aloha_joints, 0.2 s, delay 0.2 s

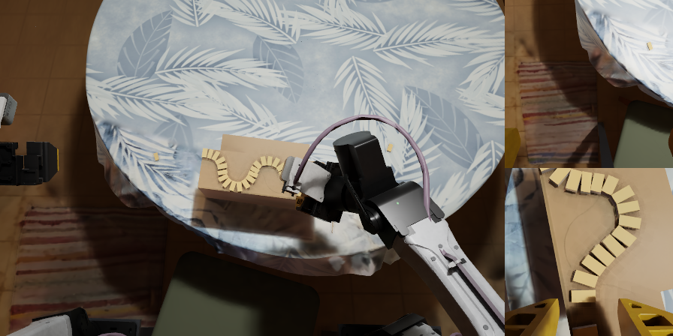R joints 26 75 60 -43 -17 -45, 275 -123 185, 34 49 -80, 93 -30 21, 36. L joints 13 78 97 -84 5 12, 276 358 308, 45 1 -90, 0 -100 -2, 94. Camera 30 -31 910, 37 1 -93, 2 -100 0
[0.227, 1.358, 1.697, -1.461, 0.094, 0.213, 1.00, 0.448, 1.304, 1.056, -0.751, -0.292, -0.785, 0.39]

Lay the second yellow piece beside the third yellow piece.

[0.227, 1.358, 1.697, -1.461, 0.094, 0.213, 1.00, 0.331, 1.418, 1.222, -0.847, -0.273, -0.720, 0.40]
